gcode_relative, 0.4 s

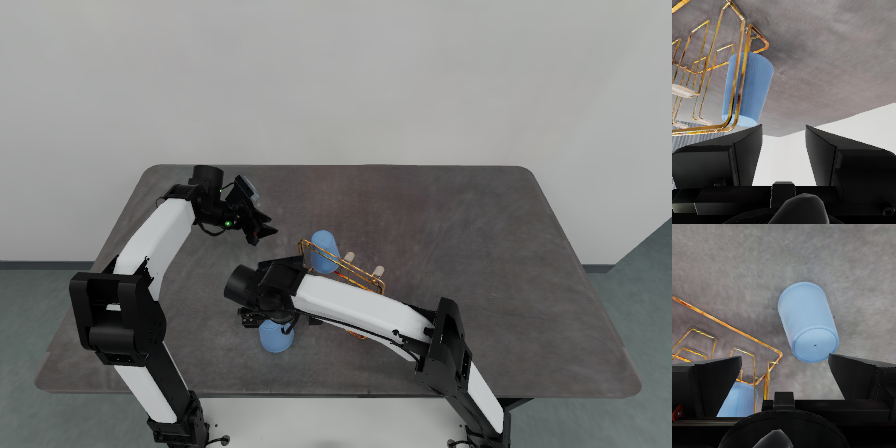R 210 112 144, 31 8 -95, -8 100 6, 87. L 420 168 187, 32 -66 -68, 87 49 -6, 39. Camera -93 2 823, 63 1 -78, 1 -100 0

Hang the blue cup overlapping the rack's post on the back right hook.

T1 G91 G1 X3.5 Y16.4 Z-5.5 A0.0 B2.0 C6.0 S87.4
T2 G91 G1 X1.2 Y18.5 Z-5.7 A-4.0 B-3.4 C-3.8 S38.5
